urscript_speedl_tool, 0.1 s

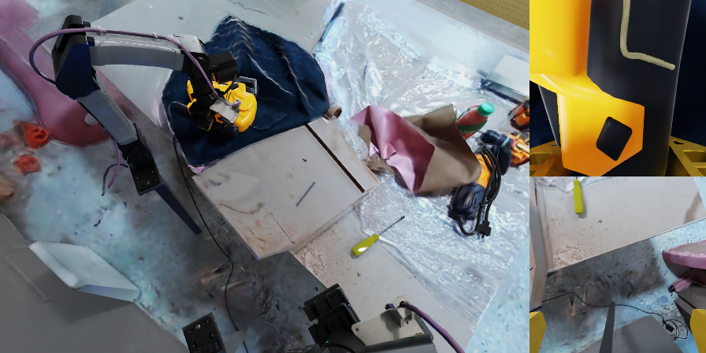R 135 461 -33, 42 88 21, 47 -1 -88, 91. L -167 671 541, 1 100 -1, -41 -1 -91, 49. Camera 776, 0 89 45, 100 0 0

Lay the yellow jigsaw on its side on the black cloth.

speedl(in_tool([0.035, -0.038, 0.125, 0.03, -0.17, -0.03]), a=5) # right
rq_move(15) # right
speedl(in_tool([0.005, 0.006, -0.010, 0.02, 0.01, 0.00]), a=5) # left
rq_move(79) # left
